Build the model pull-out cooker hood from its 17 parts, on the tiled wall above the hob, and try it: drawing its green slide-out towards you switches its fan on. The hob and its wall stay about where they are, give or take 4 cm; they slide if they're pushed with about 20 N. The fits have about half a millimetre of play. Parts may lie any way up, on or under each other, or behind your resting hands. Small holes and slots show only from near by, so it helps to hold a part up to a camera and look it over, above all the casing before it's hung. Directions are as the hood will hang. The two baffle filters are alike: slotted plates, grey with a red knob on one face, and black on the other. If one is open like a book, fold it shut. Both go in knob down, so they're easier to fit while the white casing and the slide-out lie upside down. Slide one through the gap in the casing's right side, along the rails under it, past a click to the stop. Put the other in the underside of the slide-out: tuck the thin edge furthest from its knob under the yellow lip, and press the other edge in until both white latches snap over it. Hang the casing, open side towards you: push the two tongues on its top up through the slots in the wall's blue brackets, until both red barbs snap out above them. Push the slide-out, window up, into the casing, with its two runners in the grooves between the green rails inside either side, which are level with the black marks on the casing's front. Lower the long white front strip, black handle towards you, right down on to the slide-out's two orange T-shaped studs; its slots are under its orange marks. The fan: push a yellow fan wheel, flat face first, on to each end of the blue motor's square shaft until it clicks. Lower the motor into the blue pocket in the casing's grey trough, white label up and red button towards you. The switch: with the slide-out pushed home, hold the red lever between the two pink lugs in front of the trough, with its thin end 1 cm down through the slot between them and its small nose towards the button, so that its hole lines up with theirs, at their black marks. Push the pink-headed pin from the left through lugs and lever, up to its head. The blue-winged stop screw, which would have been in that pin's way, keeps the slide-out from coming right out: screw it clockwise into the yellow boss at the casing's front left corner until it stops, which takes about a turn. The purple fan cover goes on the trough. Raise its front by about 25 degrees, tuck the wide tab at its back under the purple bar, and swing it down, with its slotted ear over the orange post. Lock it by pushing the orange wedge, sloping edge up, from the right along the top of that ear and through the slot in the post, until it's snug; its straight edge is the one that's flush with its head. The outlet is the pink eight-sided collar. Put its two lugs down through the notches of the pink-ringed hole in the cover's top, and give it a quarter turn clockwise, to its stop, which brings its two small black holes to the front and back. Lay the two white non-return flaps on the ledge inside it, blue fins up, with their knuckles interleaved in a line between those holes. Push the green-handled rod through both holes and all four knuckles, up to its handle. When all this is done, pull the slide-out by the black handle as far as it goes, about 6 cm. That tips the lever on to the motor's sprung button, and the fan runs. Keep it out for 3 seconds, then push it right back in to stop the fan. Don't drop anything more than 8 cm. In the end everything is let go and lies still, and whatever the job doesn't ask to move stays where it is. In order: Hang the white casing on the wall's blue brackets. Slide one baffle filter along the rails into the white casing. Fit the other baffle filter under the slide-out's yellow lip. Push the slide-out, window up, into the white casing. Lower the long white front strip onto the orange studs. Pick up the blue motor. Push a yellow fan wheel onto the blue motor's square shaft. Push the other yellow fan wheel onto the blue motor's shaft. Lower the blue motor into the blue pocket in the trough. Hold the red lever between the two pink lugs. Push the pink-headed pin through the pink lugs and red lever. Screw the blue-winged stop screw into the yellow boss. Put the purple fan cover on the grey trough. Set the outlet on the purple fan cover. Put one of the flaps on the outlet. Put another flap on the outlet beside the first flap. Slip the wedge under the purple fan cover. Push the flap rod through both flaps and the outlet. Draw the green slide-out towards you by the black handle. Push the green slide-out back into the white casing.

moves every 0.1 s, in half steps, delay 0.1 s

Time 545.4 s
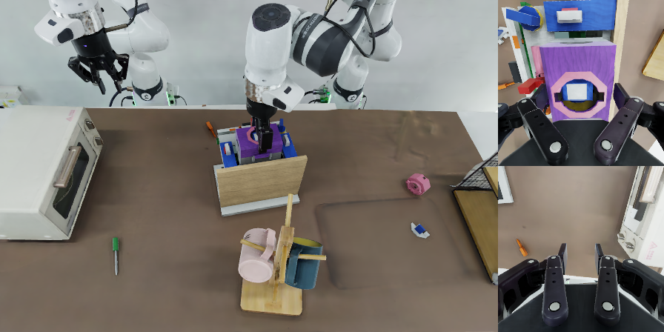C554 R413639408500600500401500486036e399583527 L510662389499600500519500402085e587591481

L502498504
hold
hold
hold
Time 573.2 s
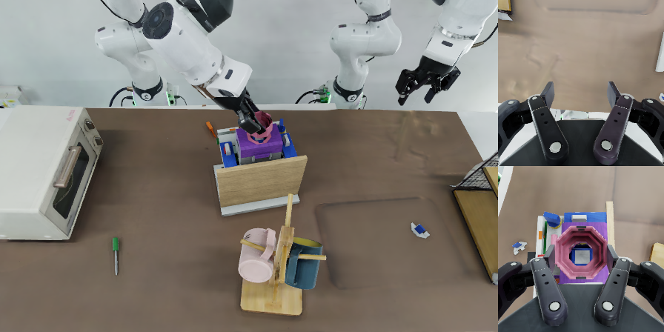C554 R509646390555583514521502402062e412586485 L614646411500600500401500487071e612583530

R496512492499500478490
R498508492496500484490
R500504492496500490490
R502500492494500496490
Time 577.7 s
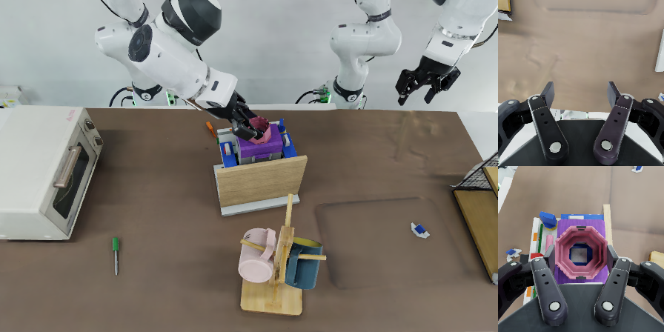C554 R508650389562577513522499402062e411585486 L614645410500600500401500487071e612583530

R504502500495502530490
R504502498497502530490
R502504496499502524490
R502508496502502516490
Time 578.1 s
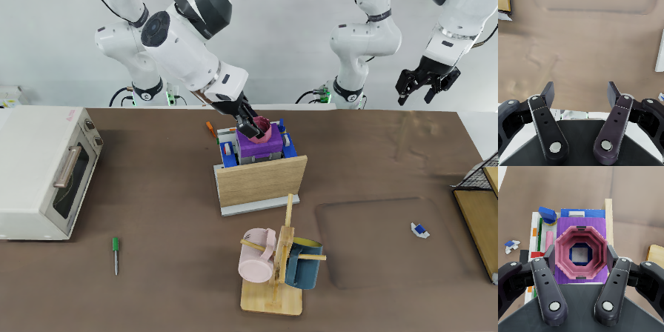C554 R509650389555583510522498402062e412585486 L614645410500600500401500487071e612583530

R500510496504502512490
R500512496504502510490
R500512496504502510490
R500508496504502510490
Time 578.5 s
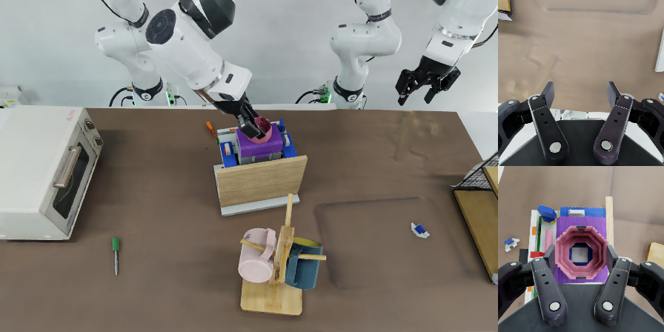C554 R509651389553584510522498402062e412585486 L614645410500600500401500487071e612583530

R500508496504502510490
R500508496504502510490
R500508496502502508490
R500506498502500506490
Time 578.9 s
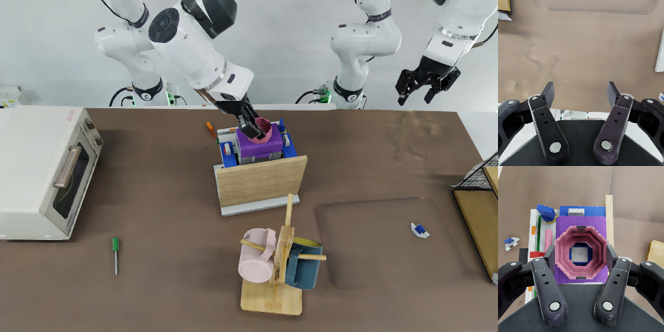C554 R509651389551585510521498402062e413586485 L614645410500600500401500487071e612583530

R498506498
R498504498
R498504498
R498504498
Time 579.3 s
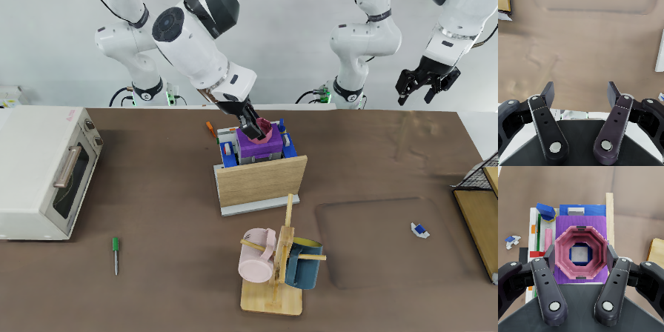C554 R510651389550586510521500402062e413586484 L614645410500600500401500487071e612583530

R498504500
R498504500
R498504500
R498504500
R498504500
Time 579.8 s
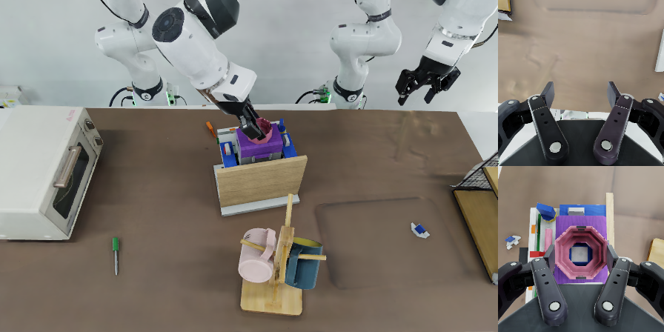C554 R510651389550586510521500402062e413586484 L614645410500600500401500487071e612583530

R498504500
R498504500500510500490
R500502500500520500490
R500502500500530500490
R498502502498534500490
R498502504496542498490
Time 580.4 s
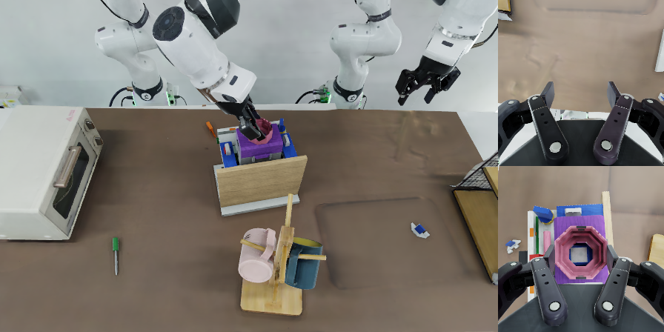C554 R510651388550586508514502401062e413586485 L614645410500600500401500487071e612583530

R498502504496546498490
R498502504494548498490
R498502504494550498490
R498502504496550498490
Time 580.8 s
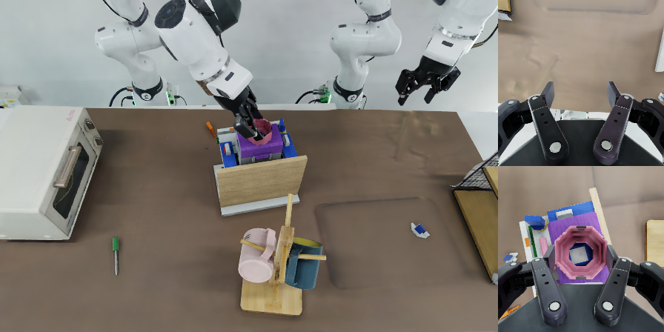C554 R510651388550586496490502400062e411584490 L614645410500600500401500487071e612583530

R498502506496550498490
R496502506496548498490
R496502506496548498490
R496502506496548498490
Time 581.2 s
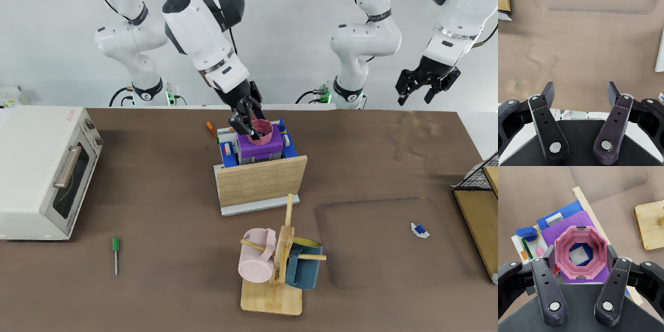C554 R510651388548587486470501405062e410583494 L614645410500600500401500487071e612583530

R496502506496548498490
R496502506496548498490
R496502506496548498490
R496502506496548496490
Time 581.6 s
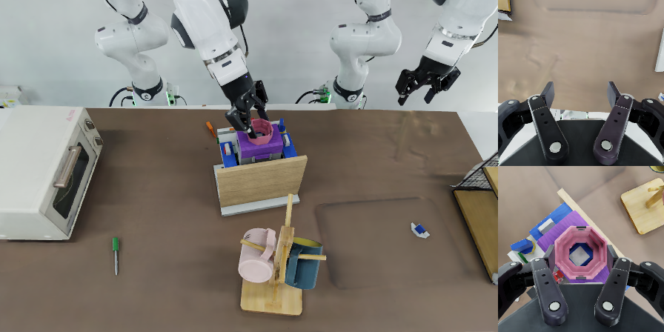C554 R510651388542587475448501414062e410582498 L614645410500600500401500487071e612583530

R496502506496546496490
R496502506496546496490
R496502506496546496490
R494502506498546496490
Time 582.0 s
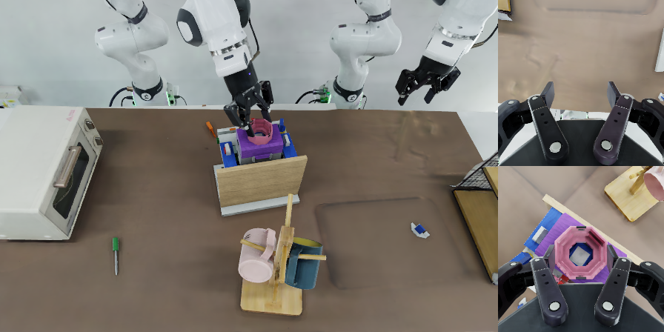C554 R510651388535587465430499429062e410582500 L614645410499600500401500487071e612583530

R494502506498546496490
R494502504498550496490
R494502504498554496490
R494502504498558496490
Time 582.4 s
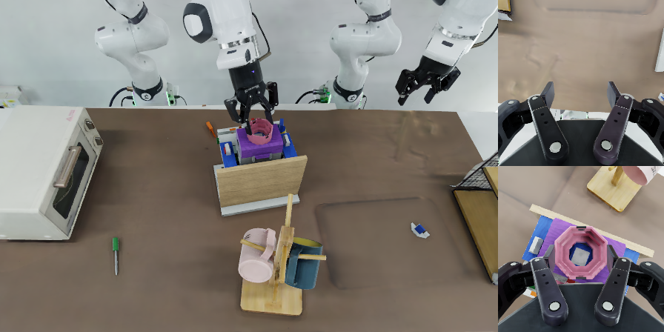C554 R510651388525586456414499448062e411582500 L614645410499600500401500487071e612583530

R496502504500560498490
R498502502502552498490
R498502502504542498490
R498502502504526498490
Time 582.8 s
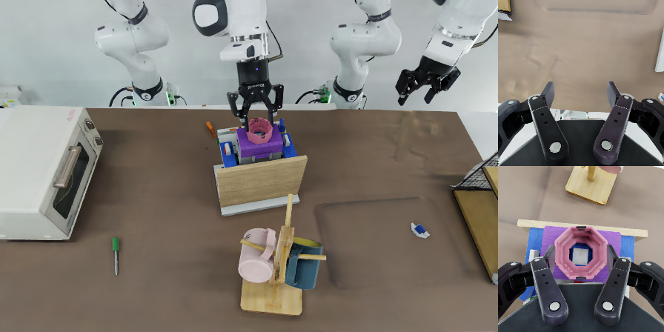C554 R509651388513586450403499474062e412582500 L614645410499600500401500487071e612583530

R500502502502514498490
R500500502502508498490
hold
hold
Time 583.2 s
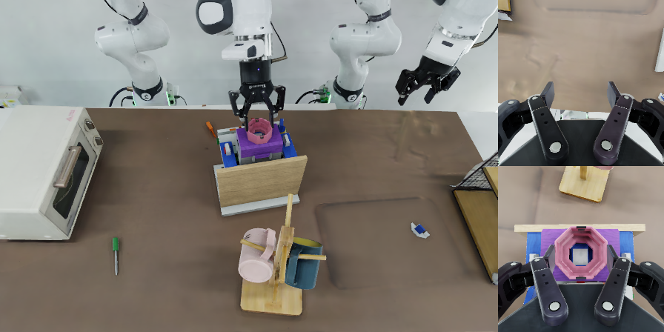C554 R509651388510586450402500480062e413583498 L614645410499600500401500487071e612583530

R500500502502504498514
R500500502502504498510
R500500502502504498510
R500498502500502500505
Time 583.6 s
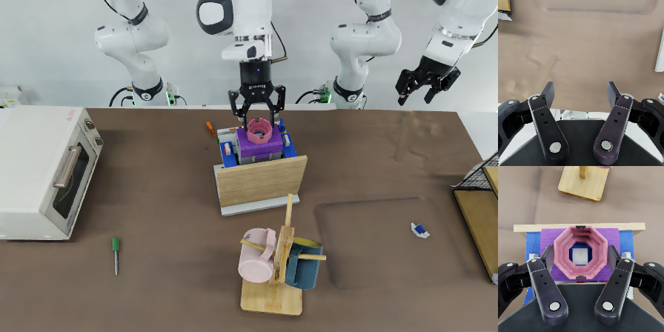C554 R509653388509587451401500483073e413583498 L614645410499600500401500487071e612583530

R500488500
R500482498
R498480498
R498484500
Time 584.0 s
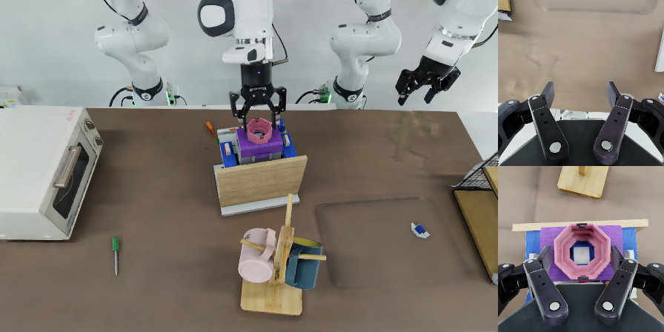C554 R509653388509587451401501483072e413583497 L614645410499600500401500487071e612583530

R496490502
R494494504
R494498504
R494498504
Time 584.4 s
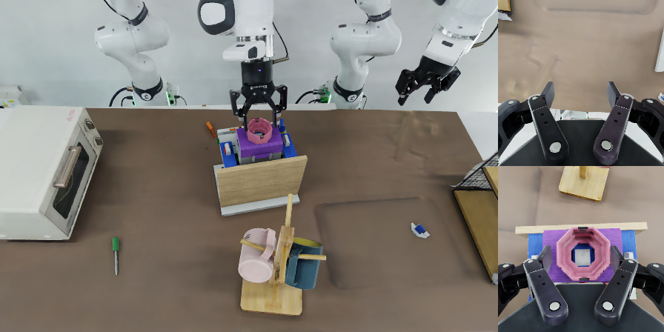C554 R510651388509586450401501483072e413583497 L614645410499600500401500487071e612583530

R494500504
R496502504
R496504504
R498504502
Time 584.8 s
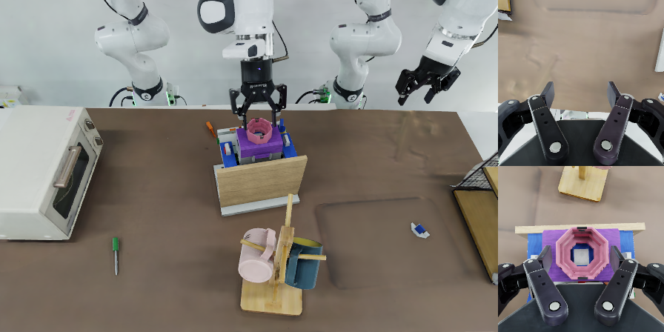C554 R509651388509586450402500483072e413583498 L614645410499600500401500487071e612583530

R498504502
hold
hold
hold
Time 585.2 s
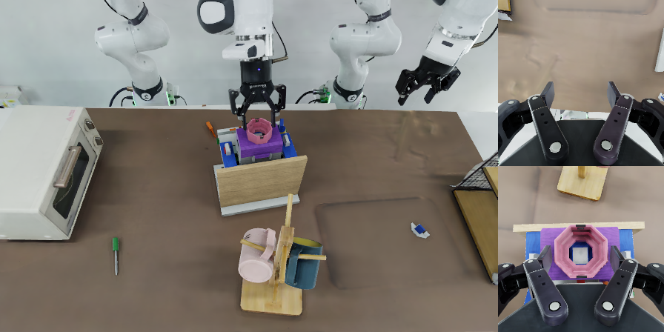C554 R509651388508586450402499482072e413583498 L614645410499600500401500487071e612583530

hold
R500490504 L502508488504508496480
R500482510 L503518474510514494480
R498468518 L505536450518526490482
R495460528 L510550426524536489500
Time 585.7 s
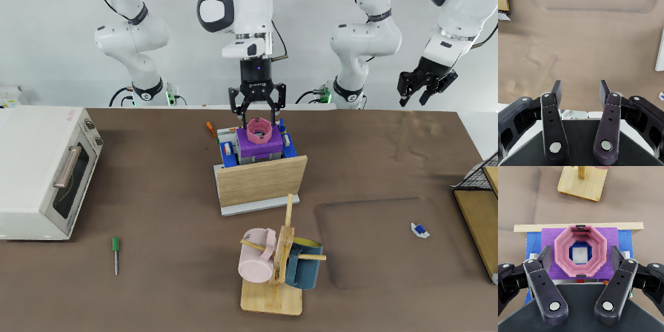C554 R509650388508586449402499482072e412583499 L613646410500600501401500489051e612583528

R481446542506502500500 L518568396530546485500
R471436553510502500500 L525580377534552479500
R435440559516502500500 L529590365539556477500
R403446556522502501500 L529594359541558477500
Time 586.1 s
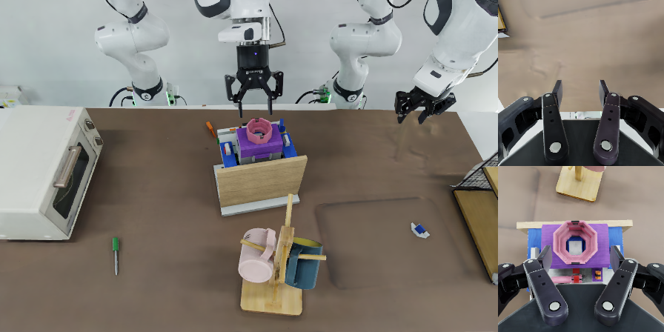C554 R505642393507586450402498483072e410582505 L613655400505599513401504509050e610582511

R371462547526502501500 L531594359541558477500
R355476543526502499500 L533592359539558477500
R351492541526502499500 L535592361539560477500
R351500541528502499500 L535592363539560477500
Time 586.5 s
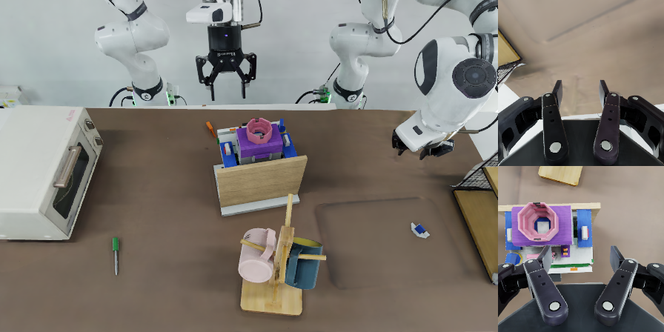C554 R483635399504592460401497484072e404582517 L615671380522593529409509540050e606590479

R353506539528502499500 L537594367538558479500
R357508535528502499500 L539596367538556479500
R359508531528502497500 L543598373536554481500
R359510529528500497500 L545600379536554483500
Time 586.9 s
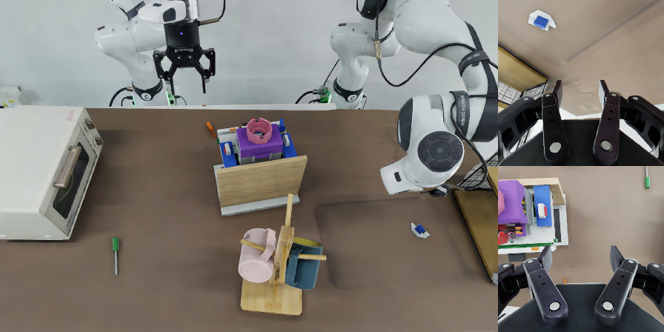C554 R461635402501596471401497485072e399582524 L618683366537586536422508562050e601603459

R361510527528500497500 L548598395532548485500
R361512527528500497500 L550594409530544485500
R369512525526502495500 L554584433524536487500
R377512521526502495500 L557576453520530488500
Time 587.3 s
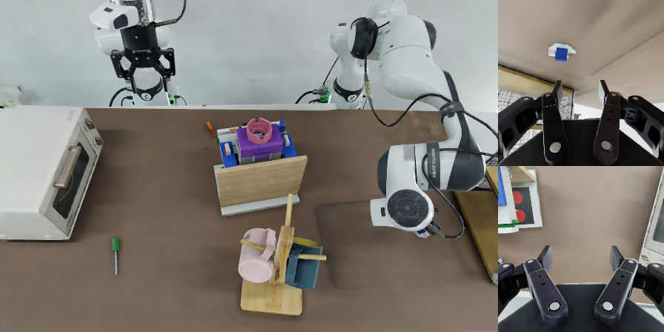C554 R437637405499599484401497486072e395583528 L622698353551577538438503579050e598621444

R396510520522502495500 L559560477514522492500
R412510516520500494500 L560548491510516496500
R434506512518500496500 L552530491506512498500
R450502509516500496500 L544518493504510498500
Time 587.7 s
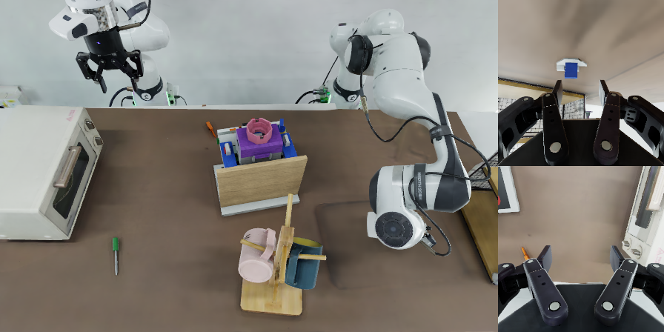C554 R417639408499600495401499487072e394583528 L626707350557573538445499583050e597629440

R474498503510500498500 L538514493504510498500
R492496496506500498500 L534512493504510498500
R502494494 L532512493504510500500
R504494494 L532512493504508500500
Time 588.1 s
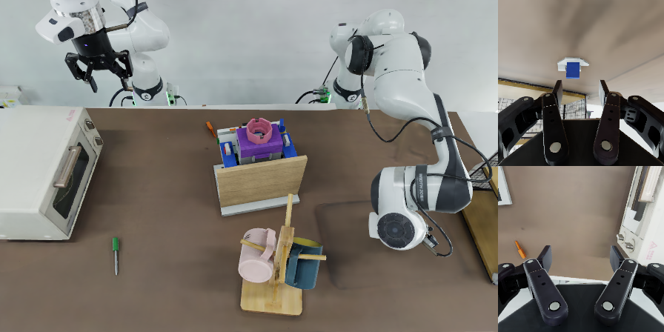C554 R413640409500600498401499487072e394583528 L627707350557573538445499584050e598629439

R504494494 L526512495502506500500
R506494494 L518510496
R506494492 L508508498
R506496492
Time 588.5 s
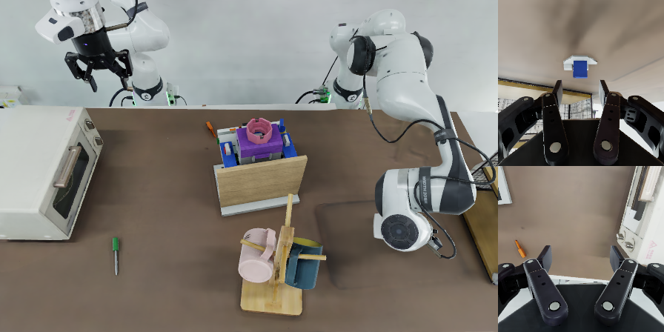C554 R413639410499600499401499487072e394583528 L631708350559572537448499585050e599629439

R506500492 L494500500
R506502494 L494498500
R506502496
hold
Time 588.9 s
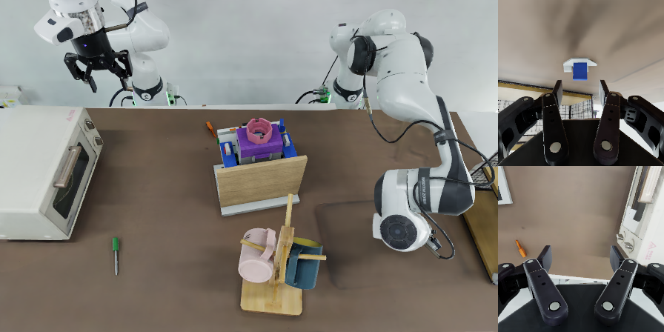C554 R413639408500600500401500487072e395583526 L631709350559572537448498586050e599629439

hold
R500498504
R500498504
hold
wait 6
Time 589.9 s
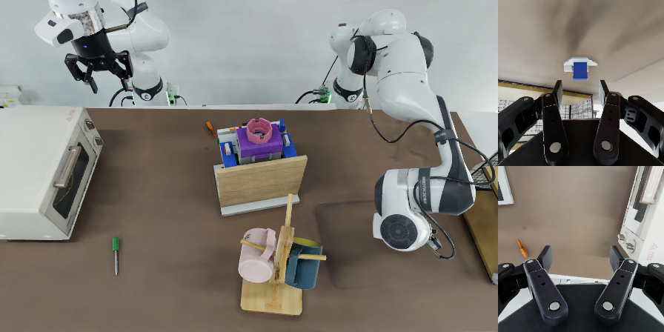C554 R413639408500600500401500487072e395583526 L631709349559572537448498586050e599629439

hold
hold
hold
hold
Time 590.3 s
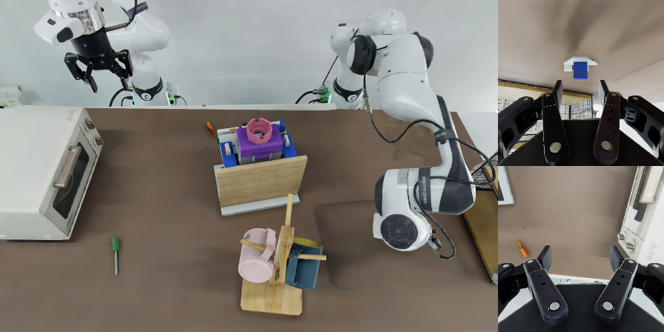C554 R413638408500600500401500487072e395583526 L631709349559572537448499585050e599629439

hold
R500504502
R500504500 L510512506
L518522512
L524530515
L528534517
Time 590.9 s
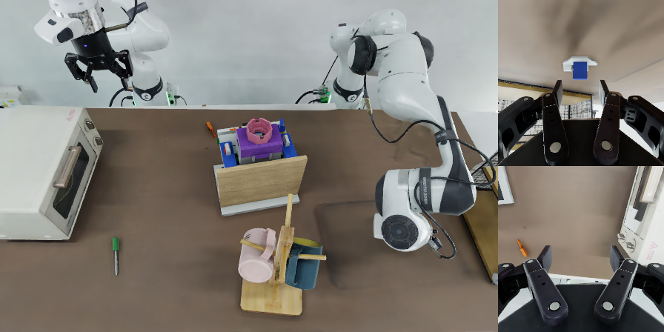C554 R413639409500600500401500487072e395583526 L632710350558572538447498585050e600629439

L526532515
L524526515
L520520512
L518516512
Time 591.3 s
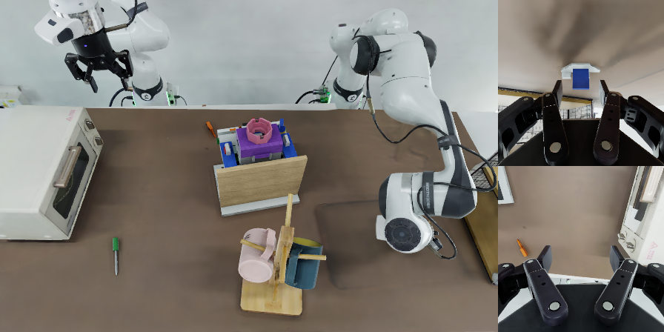C554 R413639409500600500401500487072e395583526 L635715352558572538447498585050e601628439

L514510508
L510504506
L506500504
L506500502
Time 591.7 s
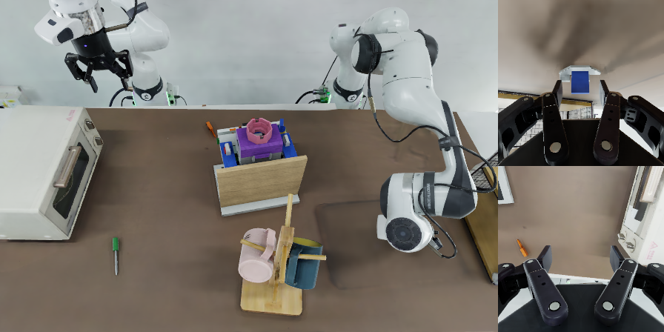C554 R413639409500600500401500487072e395583526 L636716353558572539447497585050e602627440

L506500502
L506500500
L504500502
L504500502
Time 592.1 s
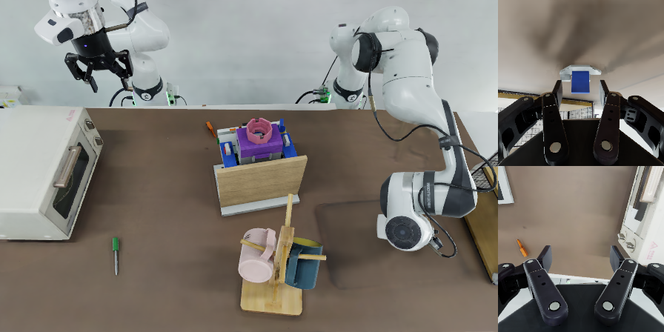C554 R413639409500600500401500487072e395583526 L637716353558572537447498585050e602626440

hold
hold
hold
hold
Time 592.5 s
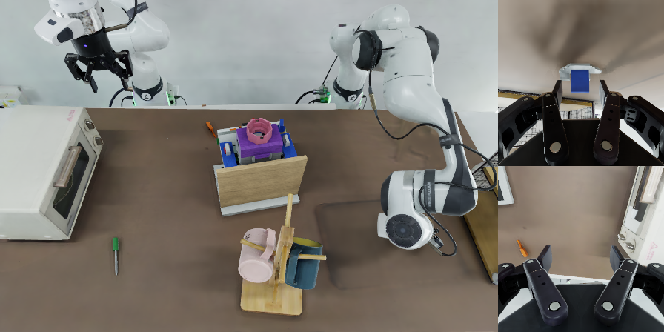C554 R413639408500600500401500487072e395583526 L637716354558572537448498585050e602625441

hold
L498500498500500500460
L498500498500500500460
L498500498500500500460
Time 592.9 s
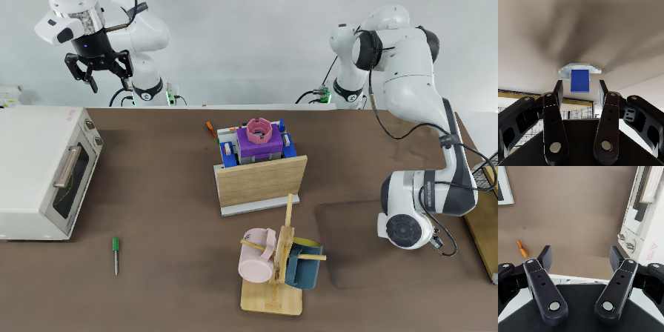C554 R413639408500600500401500487072e395583526 L637716354558572537448498585040e602625441

L498500498500500500469
L498500498500500500479
L498500498500500500479
L498500498500500500479
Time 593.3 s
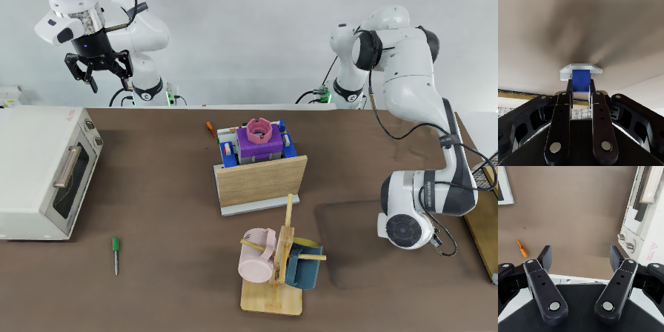C554 R413639408500600500401500487072e395583526 L637716353558572537448499585022e602625441

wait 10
L500490500
L500480500
L500462502
L500446504
L492424510498496502490
L486406514494492504490
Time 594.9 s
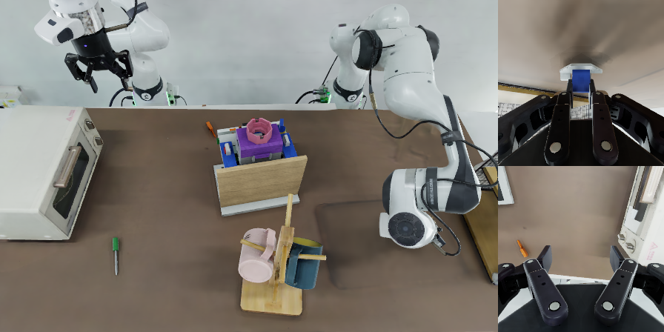C554 R413639408500600500401500487072e395583526 L637712352559573536447500585022e602624441

L461396525482480508490
L437396537472466511490
L407400550464452517490
L389404563460444521490
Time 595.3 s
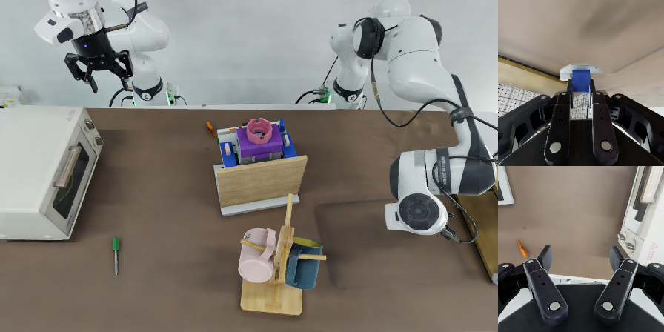C554 R413639408500600500401500487072e395583526 L632698351554577533439509579022e601617446

L374406571459436525490
L368410575459432525490
L366414575461430527490
L364418575465428527490
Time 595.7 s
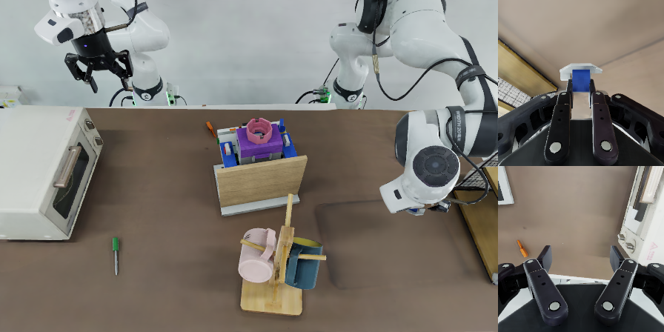C554 R413639408500600500401500487072e395583526 L615683357536589528416518552022e601605456

L362424571469426529490
L362426569471424529490
L362428565475422531490
L360428565479420532490
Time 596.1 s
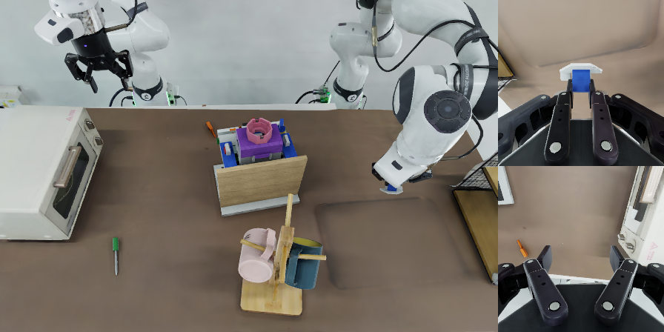C554 R413639408500600500401500487072e395583526 L595670364515596522402512513022e601596468

L360428565485418532490
L358428565491416534490
L356430565495416534490
L359432563499416536490
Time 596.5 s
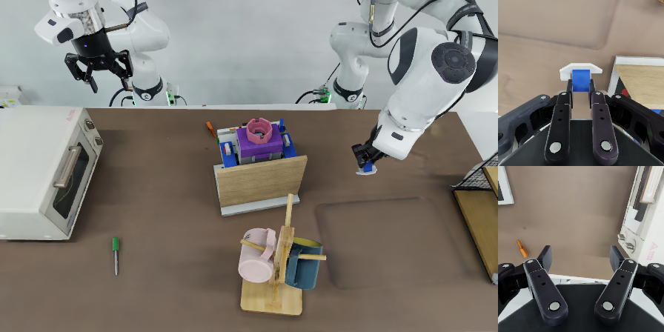C554 R413639408500600500401500487072e395583526 L575659371493599515405497469022e602589478

L359432563505416536490
L358432565511416538490
L358434565517416538490
L361436563519416538490
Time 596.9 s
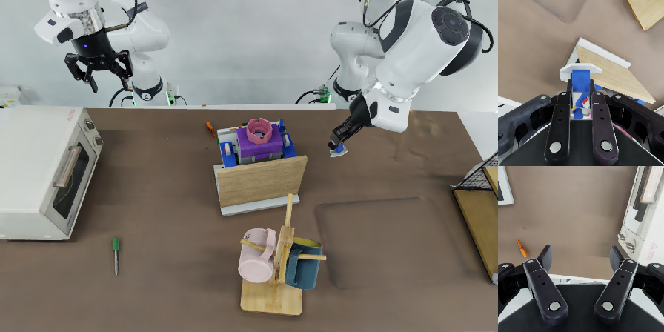C554 R413639408500600500401500487072e395583526 L553648378470595509429484432022e602586487

L363440561525418539490
L365442561529418539490
L371448557535422539490
L375454555537424539490
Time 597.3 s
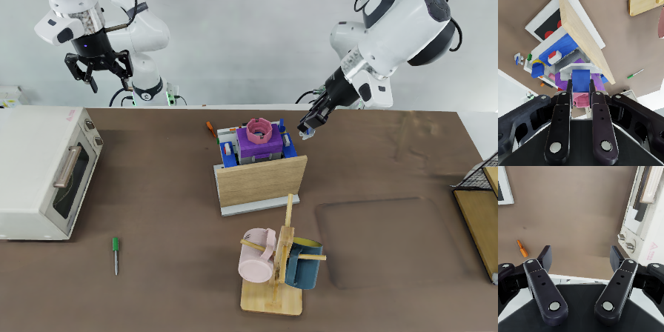C554 R413639408500600500401500487072e395583526 L530638384449586503472487405022e603583495

L387464547539430537490
L395474544539434535490
L419496532535444531490
L438516521533454527490
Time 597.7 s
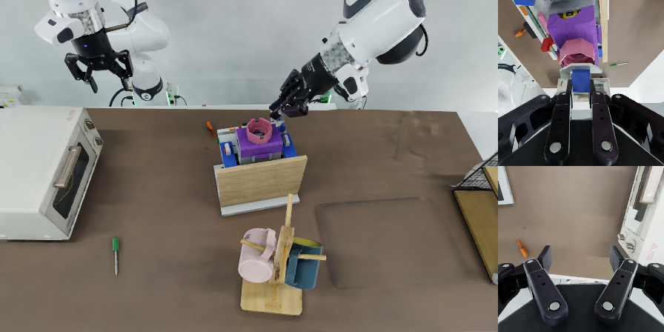C554 R413639408500600500401500487072e395583526 L515634388436577499504502400022e602583499

L466536509522470520490
L486546500512482512490
L494534500506490508490
L492516502504494506490
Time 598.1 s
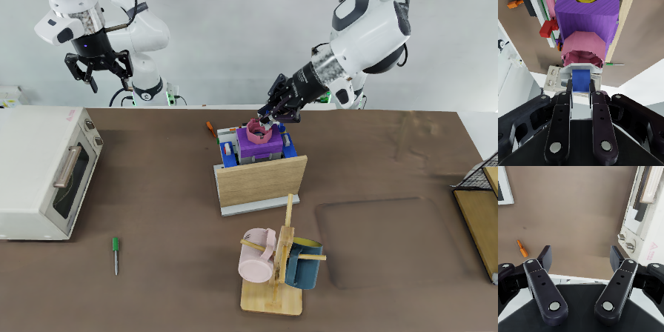C554 R413639408500600500401500487072e395583526 L511640389431572497518514403022e602583500

L490502502502496506490
L488496500500498508490
L488494500500498508490
L488496500500498506490
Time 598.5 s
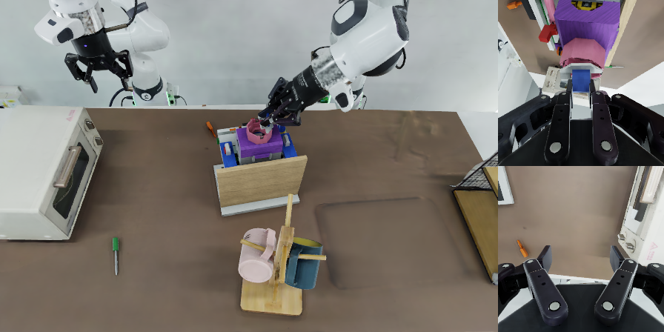C554 R413639408500600500401500487072e395583526 L511641389431572498519515403022e602583500

L492498502
L494500502
L496500502
hold
